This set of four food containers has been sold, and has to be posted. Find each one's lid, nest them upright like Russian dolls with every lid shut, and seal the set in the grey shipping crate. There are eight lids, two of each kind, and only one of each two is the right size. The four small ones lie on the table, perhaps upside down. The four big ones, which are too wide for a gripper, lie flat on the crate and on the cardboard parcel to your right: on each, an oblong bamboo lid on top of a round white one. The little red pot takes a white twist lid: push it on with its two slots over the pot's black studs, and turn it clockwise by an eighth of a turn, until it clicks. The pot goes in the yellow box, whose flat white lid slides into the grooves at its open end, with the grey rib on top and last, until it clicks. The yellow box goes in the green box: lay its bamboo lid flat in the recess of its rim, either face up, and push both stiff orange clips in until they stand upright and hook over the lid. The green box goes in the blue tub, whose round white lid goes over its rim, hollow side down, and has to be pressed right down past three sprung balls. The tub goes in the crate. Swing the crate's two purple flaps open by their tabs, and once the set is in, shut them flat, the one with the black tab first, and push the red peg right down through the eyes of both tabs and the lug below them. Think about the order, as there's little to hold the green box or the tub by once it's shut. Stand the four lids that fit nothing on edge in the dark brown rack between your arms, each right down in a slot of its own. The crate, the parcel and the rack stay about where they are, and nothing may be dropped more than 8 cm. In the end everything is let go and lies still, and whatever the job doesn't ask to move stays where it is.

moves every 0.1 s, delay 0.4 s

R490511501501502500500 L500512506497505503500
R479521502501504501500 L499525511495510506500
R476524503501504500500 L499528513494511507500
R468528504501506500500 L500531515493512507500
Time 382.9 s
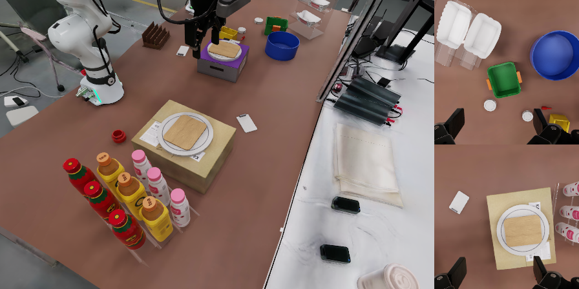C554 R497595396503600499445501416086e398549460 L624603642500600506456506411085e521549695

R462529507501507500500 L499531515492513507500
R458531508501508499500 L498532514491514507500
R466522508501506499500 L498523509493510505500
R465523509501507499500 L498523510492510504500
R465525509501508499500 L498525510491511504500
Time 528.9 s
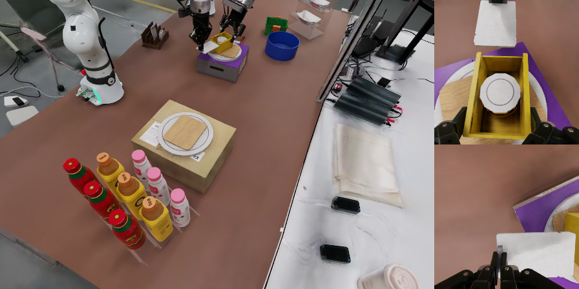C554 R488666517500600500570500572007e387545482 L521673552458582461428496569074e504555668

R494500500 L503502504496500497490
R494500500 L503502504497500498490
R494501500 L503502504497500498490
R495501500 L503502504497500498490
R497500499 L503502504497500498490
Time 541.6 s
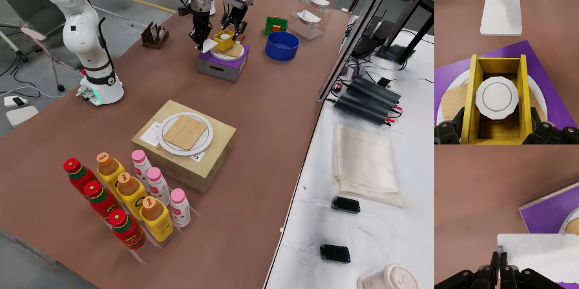C554 R487665516495600498567504574007e388545482 L523671554462582457426501567075e502553671

R513507499495500501493 L503508498
R511505497495500500493 L502509498
R510504498495500499493 L502509498
R511503499495500499493 L502508498
R511504502496501499493 L501506497
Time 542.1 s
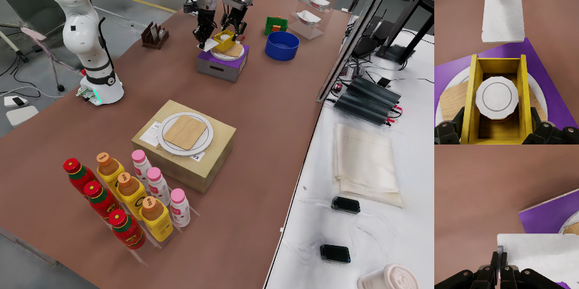C554 R490665519488599495565512575007e395546484 L523672554463583459426501567075e502553670

R510505503497501499493 L501505497
R510505504497501499493 L501505497
R510505504497501499493 L501505497
R509505503497501499493 L501505497
R508505502496501499493 L501505497
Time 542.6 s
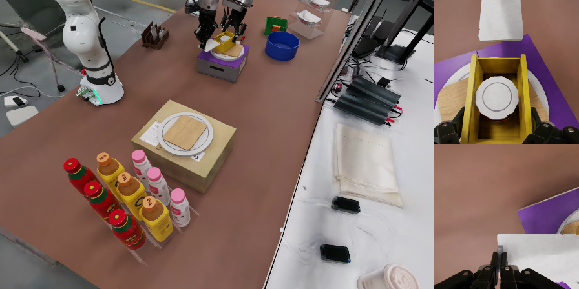C554 R491665519488599494564513576007e396547484 L523674554464584459426500567075e502553669

R507504501496502499493 L501505497
R506504500497502499493 L501505498
R506504500497501499493 L501505499
R506504500497501500493 L500504500
R505504501 L500503500
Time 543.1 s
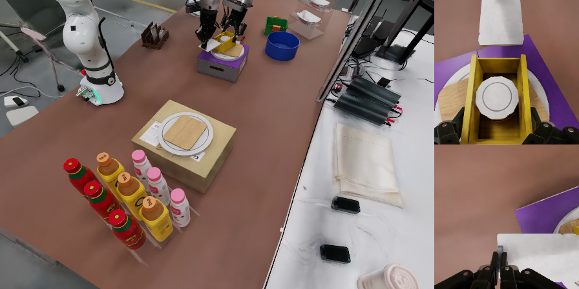C554 R492665520488599494564513576007e398547484 L523674554464584459426501567075e502554669

R504503501 L500503501
R503502500 L500503501
R501500498 L500503501
R500499497 L500503501
R499498498 L500503501
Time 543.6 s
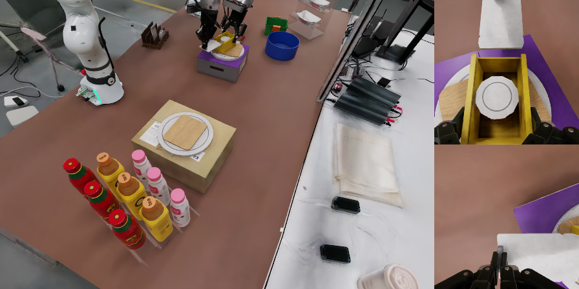C554 R493666520488599492565514575007e399548485 L524675553464584459425500567075e502554669

R499498499 L500503501
R498498500 L500503501
R498498500 L500503501
R498499499 L500503501
R499499499 L500503501
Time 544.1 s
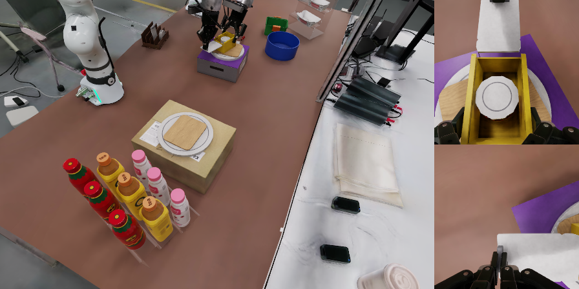C554 R494666520488599491565515575007e400548485 L524675553464584459425500567075e502554669

R499499499 L500503501
R499499499 L500503501
R500498500 L500503501
R500498501 L500503501
R501498502 L500503501
R502498503 L500503501
R503498504 L500503501
R504499505 L500503501
R505500506 L500503501
R505501506 L500503501
R506502507 L500503501
R507503507 L500503501
R507504507 L500503501
R508505508 L500503501
R509505509 L500503501
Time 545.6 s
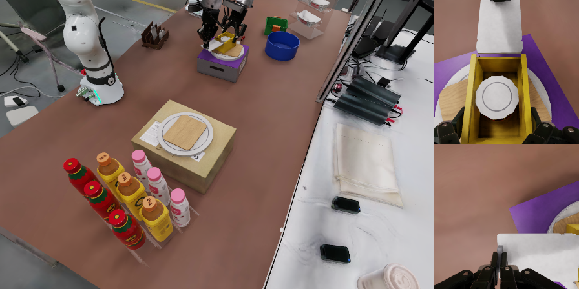C554 R495665521488599491565514575007e400548485 L524675553464584459425500567075e502554669

R510506510 L500503501
R511506511 L500503501
R512506513 L500503501
R513507514 L500503501
R514507516 L500503501
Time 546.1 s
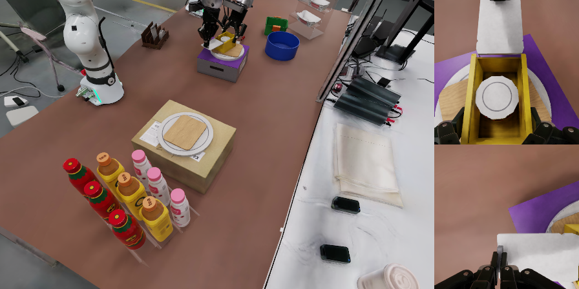C554 R495664522488599491564515575007e401548486 L524675553464584459425500567075e502554669

R514507516 L500503501
R514508516 L500503501
R514508516502502498493 L500503501
R514508516502502498493 L500503501
R514508516502502498493 L500503501
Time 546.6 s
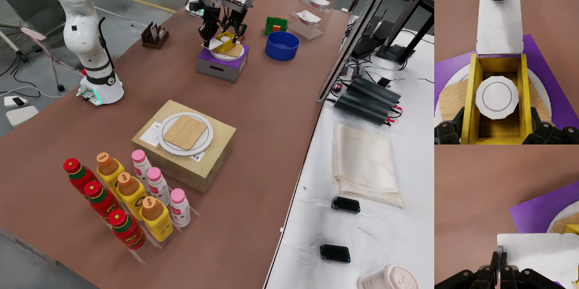C554 R495664522487599490564517575007e402549486 L524675553464584459425500567075e502554669

R514508516502502498493 L500503501
R514508516502502498493 L500503501
R514508516502502498493 L500503501
R514508516502502498493 L500503501
R514508516502502498493 L500503501
R514508516502502498493 L500503501
R514508516502501498493 L500503501
R514508516502501498493 L500503501
R514508516502502498493 L500503501
R513508516502502498493 L500503501
R500500500500500500493 L500503501
R500500500 L500503501
L500503501
L500503501
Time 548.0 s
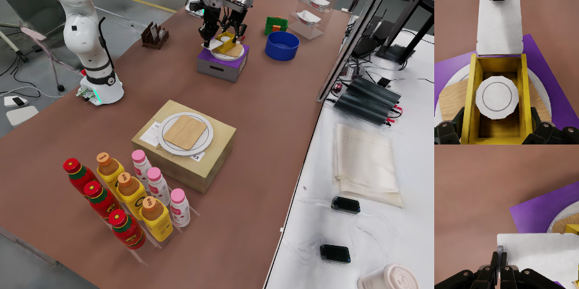C554 R495664522486598489564517575007e402549486 L524675553464584459425500566075e502554669

R499501499 L500503501
R499502500 L500503501
R500504500 L500503501
R500505500 L500503501
R500506500 L500503501
R501508501 L500503501
R501508501 L500503501
R501508501 L500503501
R501508501 L500503501
R501508501 L500503501
R502508502 L500503501
R503507503 L499503501
R504506504 L499503501
R504505505 L499503501
R505503507 L499502501
R506501508 L499502501
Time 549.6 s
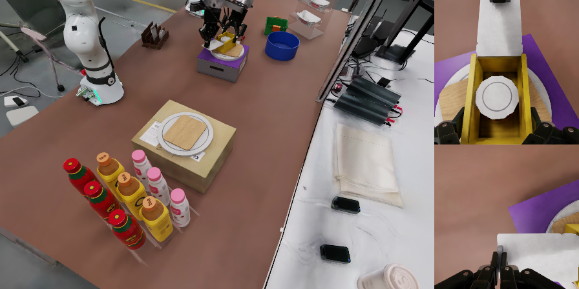C554 R496665522486598489564518575007e403549486 L524675553464584459425500566075e502554669

R507501509 L499502501
R508500510 L499502501
R509499511 L499502501
R510499513 L499502501
R511498514 L499502501
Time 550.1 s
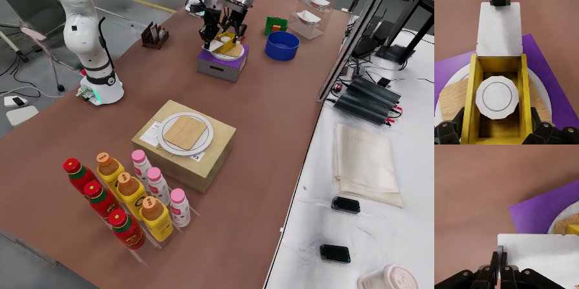C554 R496666522485598488564518575007e404550486 L524675553464584459425500566075e502554668

R511498515 L499502501
R511498515 L499502501
R511498515 L499502501
R511498515 L499502501
R511498515 L499502501
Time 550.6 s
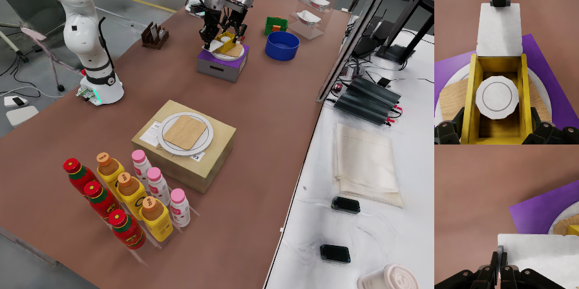C554 R496667521485598488563519575007e404550487 L524675553464584459425500566075e502554668

R511498515 L499502501
R511498515 L499502501
R511498515 L499502501
R511498515 L499502501
R511498515 L499502501
R511498515 L499502501
R511498515 L499502501
R511498515 L499502501
R511498515 L499502501
R511498515 L499502501
R511498515 L499502501
R511497515 L499502501
R511497515 L499502501
R509498513 L499502501
R508499511 L499502501
R505499508501500500493 L499502501
R500498502 L499502501
R497498499 L499502501
R495498496 L499502501
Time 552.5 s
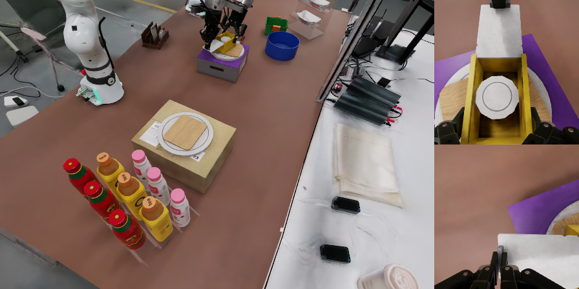C554 R497667523486598488563518576008e405550487 L524675553465584459425500566075e502554668

R494499494499501502493 L499502501
R492499492 L499502501
R492499492 L499502501
R492499492 L499502501
R492499492 L499502501
R492499492 L499502501
R492499492 L499502501
R493499493 L499502501
R494499494 L499502501
R495499495 L499502501
R496498497 L499502501
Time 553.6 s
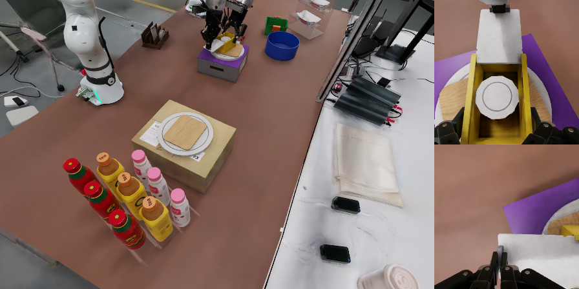C554 R497668523486598488563519576008e406551487 L524675553465584459425500566075e502554668

R497498498 L499502501
R498498499 L499502501
R500498501 L499502501
R504496503 L499502501
R506494505 L499502501
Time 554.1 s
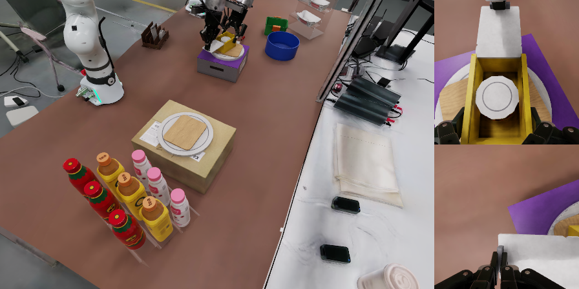C554 R496668521484598487563520575008e406551487 L524675553465584459425500566075e502554668

R506494505 L499502501
R505495504 L499502501
R505497504 L499502501
R504500504 L499502501
R503501504 L499502501
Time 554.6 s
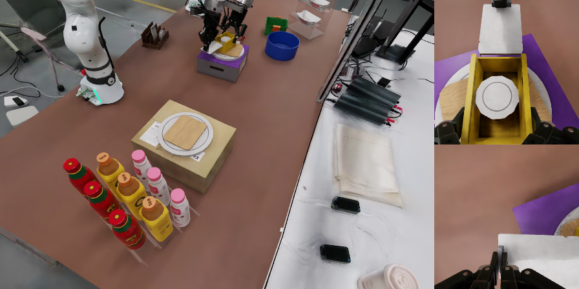C554 R495668520483598486563521575008e405550487 L524675553465584459425500566075e502554668

R502502503 L499502501
R501502503 L499502501
R501502503 L499502501
R500503501 L499502501
R499503500502500500493 L499502501
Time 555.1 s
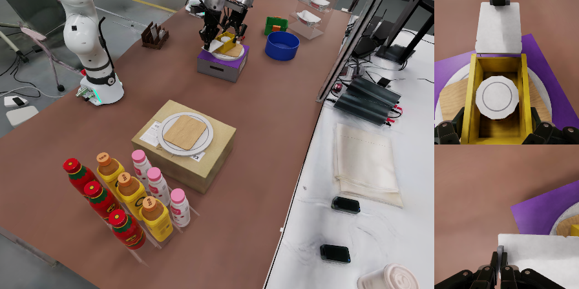C554 R495667521484598487563520575008e405550487 L524675553465584459425500566075e502554668

R497504499 L499502501
R495505497 L499502501
R495506496503500501493 L499502501
R494506496503500501493 L499502501
R495505496503500501493 L499502501
R495505497503500501493 L499502501
R496504497 L499502501
R495504497 L499502501
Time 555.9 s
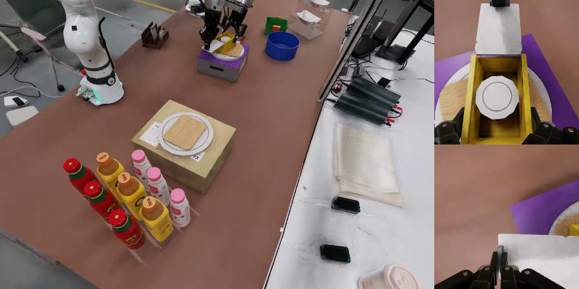C554 R496667521485598487563519575008e405550487 L524675553465584459425500566075e502554668

R495503497 L499502501
R495503497 L499502501
R495503497 L499502501
R496503496 L499502501
R497501497 L499502501
R497499498 L499502501
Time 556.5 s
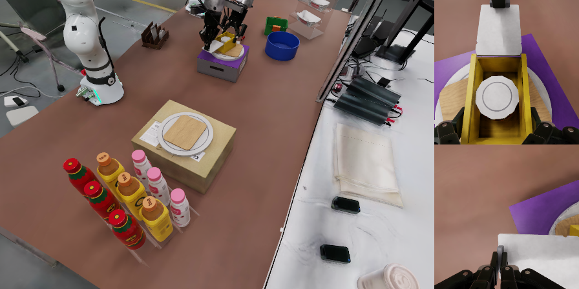C554 R496668521485598489563518575008e405550486 L524675553465584459425500566075e502554668

R498498500 L499502501
R498497501 L499502501
R499497501 L499502501
R499498501 L499502501
L499502501
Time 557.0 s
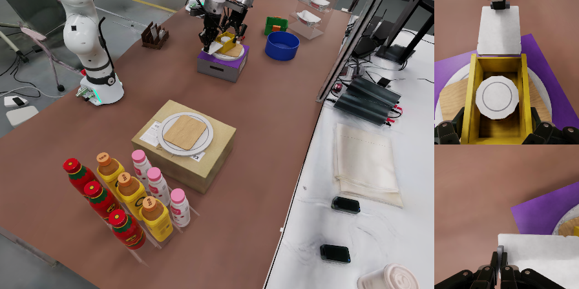C554 R495669520484598490563518576008e405550486 L524675553465584459425500566075e502554668

L499502501
L499502501
L499502501
L499502501
L499502501
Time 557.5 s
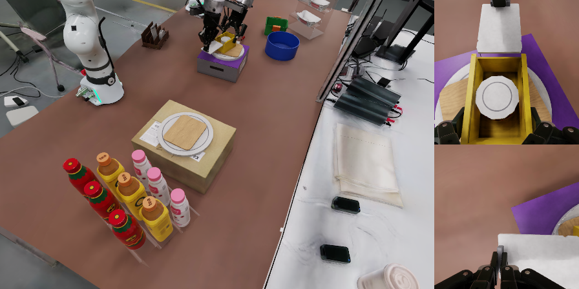C554 R495668520484598490563518576008e404550486 L524675553465584459425500566075e502554668

L499502501
R501500502 L499502501
R502500503 L499502501
R503500503 L499502501
R504500503 L499502501
R505500504 L499502501
R506501504 L499502501
R507501505 L499502501
R508501505 L499502501
R509501506 L499502501
R510501506 L499502501
R510501507 L499502501
R511502507 L499502501
R510502506 L499502501
R510503505 L499502501
R509503505 L499502501
R509503505 L499502501
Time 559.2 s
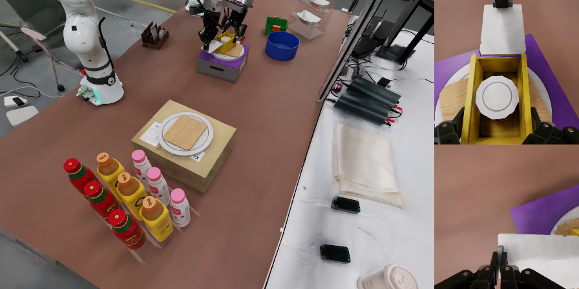C554 R495668522485598490562517576008e404550486 L524675553465584459425500566075e502554668

R509503505 L499502501
R509503505 L499502501
R509503505 L499502501
R509502505 L499502501
R509503505 L499502501
R509503505 L499502501
R509503505 L499502501
R509503505 L499502501
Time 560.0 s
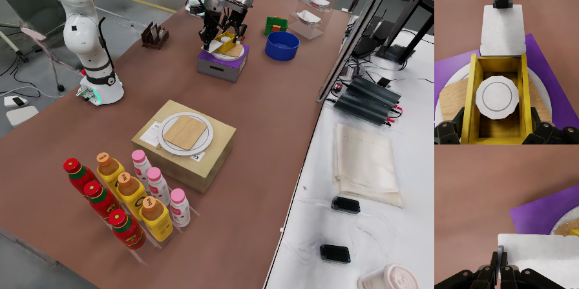C554 R495668522483598490562519576008e405550486 L524675553465584459424500566075e502554668

R509503505 L499502501
R509503505 L499502501
R509503505 L499502501
R509503505 L499502501
R509503505 L499502501
R509503504 L499502501
R510503503 L499502501
R510503502 L499502501
R510502501 L499502501
R510502500 L499502501
R511502500 L499502501
R511502500 L499502501
R510502500 L499502501
R510502500 L499502501
R510502500 L499502501
R510502500 L499502501
R510502500 L499502501
R510502500 L499502501
R510502500 L499502501
R510502500 L499502501
R510502500 L499502501
R510502500 L499502501
R510502500 L499502501
R510502500 L499502501
R510502500 L499502501
R510502500 L499502501
R510502500 L499502501
R510502500 L499502501
R510502500 L499502501
R510502500 L499502501
R509502499 L499502501
R507502499 L499502501
R506502498 L499502501
R504502497 L499502501
R503502497 L499502501
R502502496 L499502501
R502502496 L499502501
R502502496 L499502501
R502502496 L499502501
R502502496 L499502501
R501502497 L499502501
R499503497 L499502501
R494502496 L499502501
R493501495 L499502501
R493501495 L499502501
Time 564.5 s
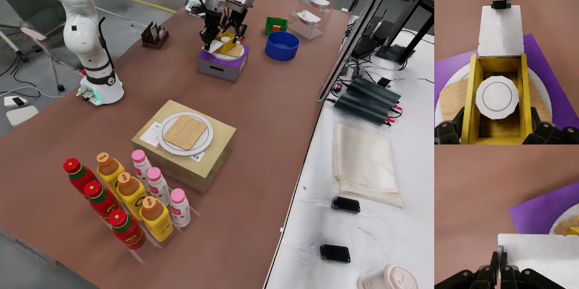C554 R496668522484598490563518576008e405550486 L524675553465584459424500565075e502554668

R492501495 L499502501
R493501495 L499502501
R493500496 L499502501
R494500497 L499502501
R496499498 L499502501
R497499499 L499502501
R502495501 L499502501
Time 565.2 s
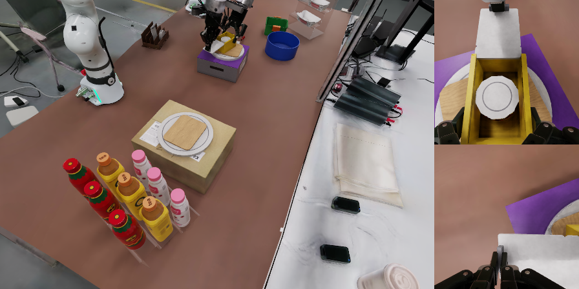C554 R497669521485598491563517576008e405550486 L524675553465584459424500565075e502554668

R505493502 L499502501
R505492502 L499502501
R505494502 L499502501
R504496502 L499502501
R503498502 L499502501
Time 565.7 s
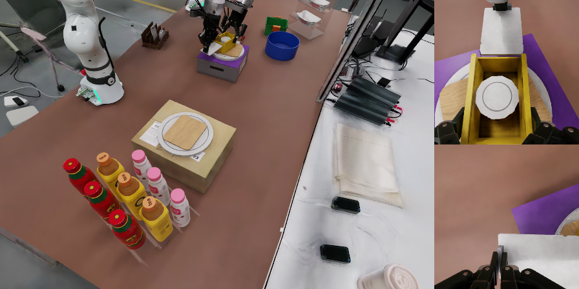C554 R494670520483598490563518575008e405550486 L524675553465584459424500565075e502554668

R502500501 L499502501
L499502501
R501502501 L499502501
R501502501 L499502501
R501502501 L499502501
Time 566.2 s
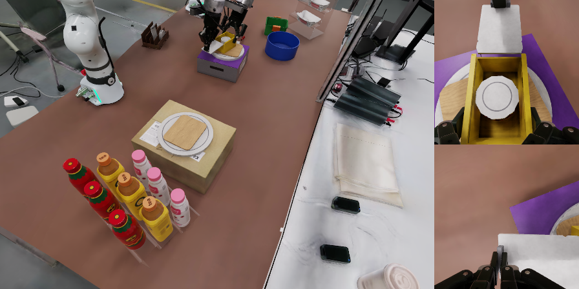C554 R495668520485598490563517576008e404550486 L524675553465584459424500565075e502554668

R503503502 L499502501
R504503502 L499502501
R506503503 L499502501
R507503503 L499502501
R507503504 L499502501
R506503505 L499502501
R506503505 L499502501
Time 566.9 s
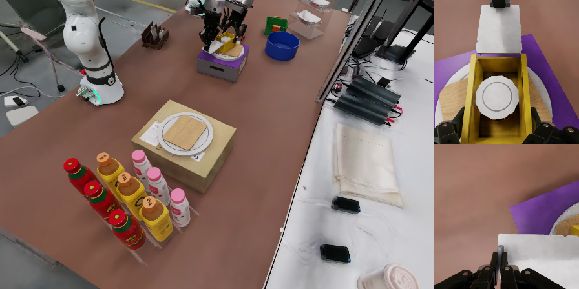C554 R496668521484598490563517576008e405550486 L524675553465584459424500565075e502554668

R505502506 L499502501
R505502506 L499502501
R506502506 L499502501
R506502506 L499502501
R506502507 L499502501
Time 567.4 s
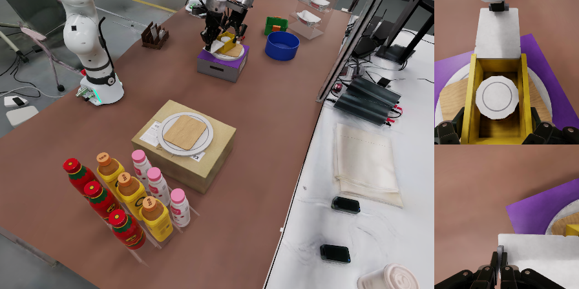C554 R497668522484598491563517576008e406551487 L524675553465584459424500565075e502554668

R505503505 L499502501
R504503504 L499502501
R504503503 L499502501
R504503503 L499502501
R504503503 L499502501
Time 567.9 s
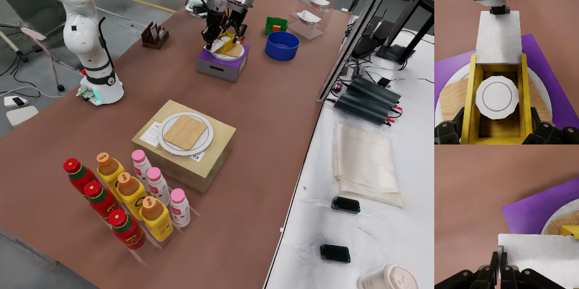C554 R498668523484598491563517576008e407551487 L524675553465584459424500565075e502554668

R504503503 L499502501
R504503503 L499502501
R503503502 L499502501
R501503500 L499502501
R501503500 L499502501
R501503499 L499502501
R501503500 L499502501
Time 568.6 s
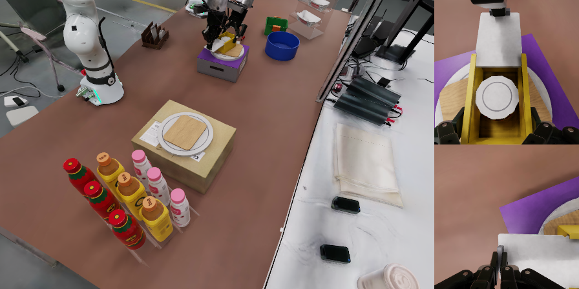C554 R499668524484598490563518576008e408552487 L524675553465584459424500565075e502554668

R501503500 L499502501
R501503500 L499502501
R501503500 L499502501
R501503500 L499502501
R501503500 L499502501
R501503500 L499502501
R502501501 L499502501
R503499502 L499502501
R504499505 L499502501
R506498507 L499502501
R507498509 L499502501
R509498511 L499502501
R511498513 L499502501
R513498515 L499502501
R515498518 L499502501
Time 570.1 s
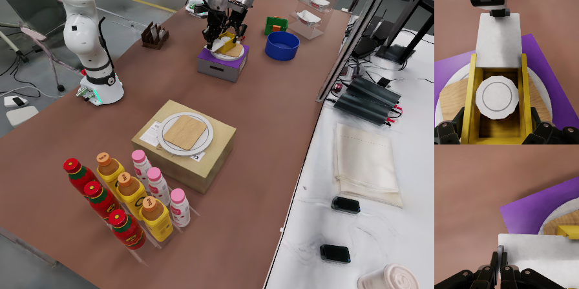C554 R499668525483598489563519575008e409552488 L524675553465584459424500565075e502554668

R518498520 L499502501
R517499519502500498493 L499502501
R518499520503500498493 L499502501
R518500520503500497493 L498502501
R518500520503499497493 L498502501
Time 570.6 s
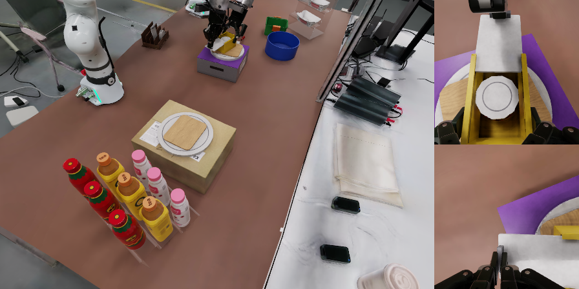C554 R500668526482598488563521575008e411553489 L524675553465584459424500565075e502554668

R518500520503499497493 L498502501
R519500521503499497493 L498502501
R519501522503500497493 L498502501
R517501519503500497493 L498502501
R514501515503500497493 L498502501
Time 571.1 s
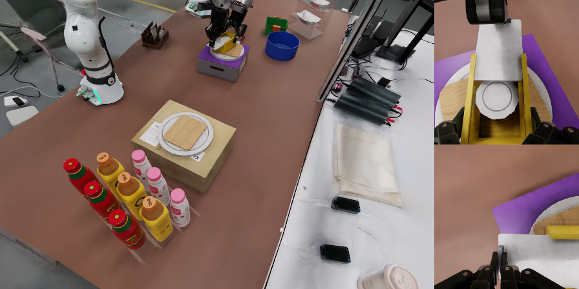C554 R502667528481597487563522575008e413555490 L524675553465584459424500565075e502554668

R509501510503500498493 L498502501
R507502507503500498493 L498502501
R507502507503500498493 L498502501
R507502507503500498493 L498502501
R506502507503500498493 L498502501
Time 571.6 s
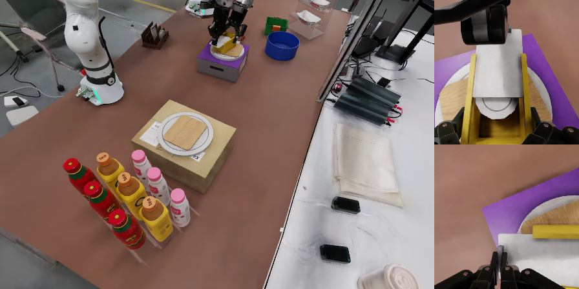C554 R505667532483598488563521575008e416556491 L524675553465584459424500565075e502554668

R506502507503500498493 L498502501
R506502507503500498493 L498502501
R506502507503500498493 L498502501
R506502507503500498493 L498502501
R506502507503500498493 L498502501
R506502507503500498493 L498502501
R506502507503500498493 L498502501
R506502507503500498493 L498502501
R506502507503500498514 L498502501
R506502507503500498508 L498502501
R506502506503500498508 L498502501
R504501505 L498502501
R501501504 L498502501
R501501504 L498502501
R501501504 L498502501
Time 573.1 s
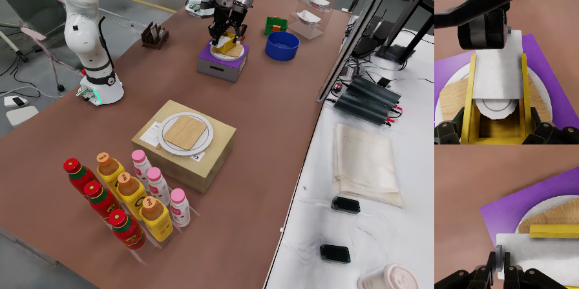C554 R507667533484598489563519575016e416557491 L524675553465584459424500565075e502554668

R501501503 L498502501
R500501503 L498502501
R500501503 L498502501
R500500503503500497500 L498502501
R500500504505500494500 L498502501
R498500503507500492500 L498502501
R492499500508500491500 L498502501
R488498498508500491500 L498502501
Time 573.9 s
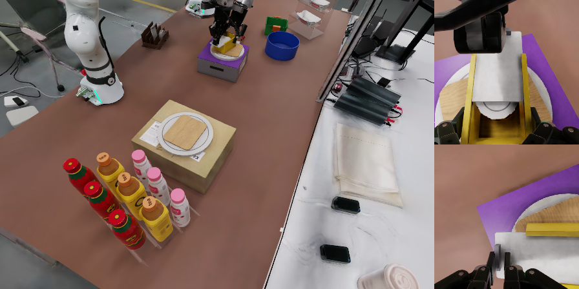C554 R507667533485598489563518575016e416556491 L524675553465584459424500565075e502554668

R485497496509500491500 L498501501
R485497496509500492500 L498501501
R486496497510500493500 L498501501
R488496499509499495500 L498502501
R491496502508498496500 L498501501
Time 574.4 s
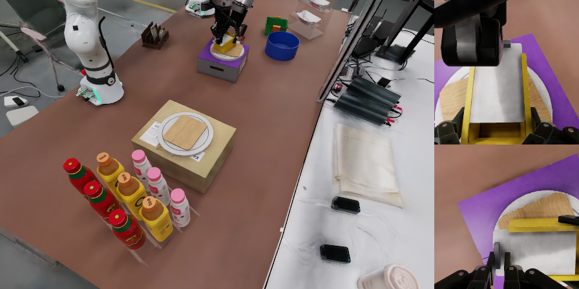C554 R512668537499600498565503576016e412554490 L524675553465584459424499565075e502554668

R495495506506498497500 L498501501
R497495509504498499500 L498501501
R499495511503498500500 L498502501
R500495511503498501500 L498502501
R500495509 L498501501
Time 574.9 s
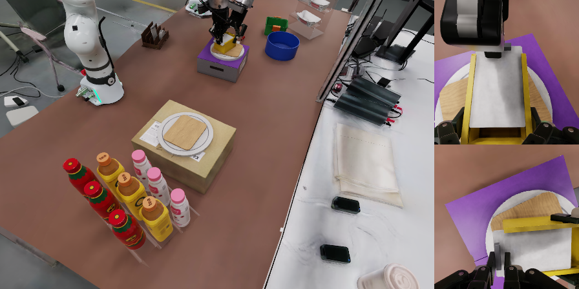C554 R512668538507600505566492575016e408552488 L524675553465584459424499565075e502554668

R501495509 L498501501
R502495509 L498501501
R502495507 L498501501
R504495510 L498501501
R505495512 L498501501
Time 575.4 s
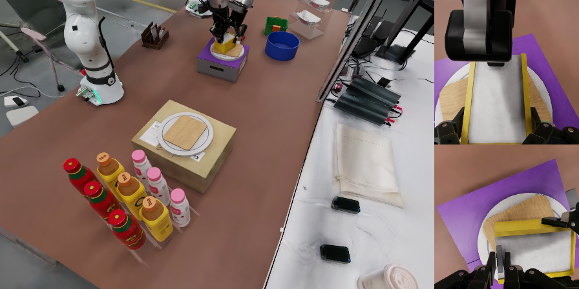C554 R514668541508599507565489575016e409552489 L524675553465584460424499565075e502554668

R506495513 L498501501
R506495513 L498501501
R506495513 L498501501
R506495513 L498501501
R506495513 L498501501
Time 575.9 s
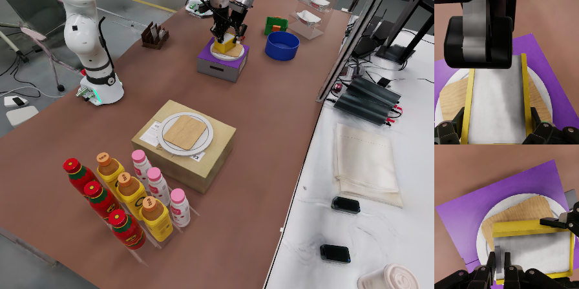C554 R514668541507599507565490575016e410553489 L524675553465584460424499565075e502554668

R506495513 L498501501
R506495513 L498501501
R506495513 L498501501
R506495513 L498501501
R506495513 L498501501
R506495513 L498501501
R506495513 L498501501
R506495513 L498501501
R506495513 L498501501
R506495513 L498501501
R506495513 L498501501
R506495513 L498501501
R506495513 L498501501
R504495511 L498501501
R503495508 L498501501
R502495508 L498501501
R500495506 L498501501
R498495503 L498501501
R498495503502499499509 L498501501499503500514
R498495503502499499509 L498501501499503500511
R498495503502499499509 L498501501499503500511
R495496501 L498501501499502500507
R494495499 L499495500
